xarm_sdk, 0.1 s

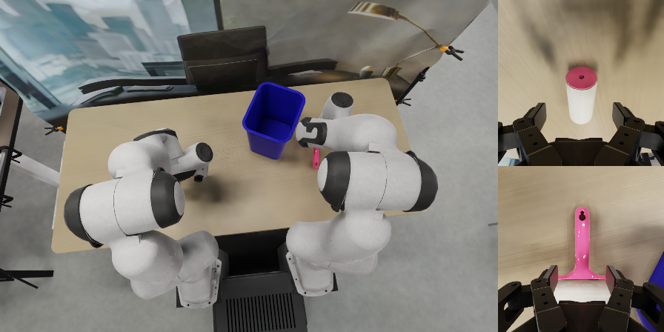R 436 -327 102, 0 0 -100, 15 99 0, 55. L 371 311 73, 10 56 -82, -99 17 0, 75. Camera -37 3 1193, 35 -2 -94, -10 -100 -2
right.set_servo_cartesian([436.1, -326.6, 101.8, -179.8, 0.0, 171.2])
right.set_gripper_position(553)
left.set_servo_cartesian([371.1, 310.8, 73.3, -179.9, 34.7, -99.7])
left.set_gripper_position(748)

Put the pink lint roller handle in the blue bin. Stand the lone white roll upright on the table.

right.set_servo_cartesian([434.5, -325.9, 69.7, -179.8, -0.1, 171.2])
right.set_gripper_position(550)
left.set_servo_cartesian([372.5, 328.1, 49.9, -180.0, 34.6, -99.6])
left.set_gripper_position(750)
